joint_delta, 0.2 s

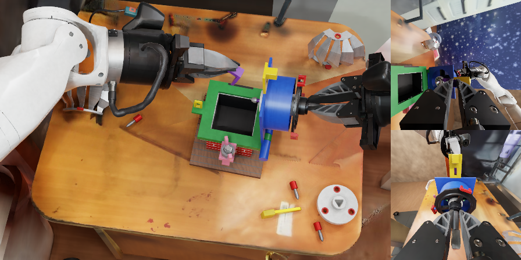R joints -27 -33 -8 -71 55 -16 47, 446 -173 171, 19 82 -54, 97 -22 0, 12. L joints 40 -64 -24 -54 -102 53 -33, 483 -39 229, 4 -97 -25, -16 -25 96, 6. Camera 95 19 924, 39 -1 -92, -2 -100 0

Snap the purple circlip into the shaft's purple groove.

R500500500500500500500488 L494505544496409476524494
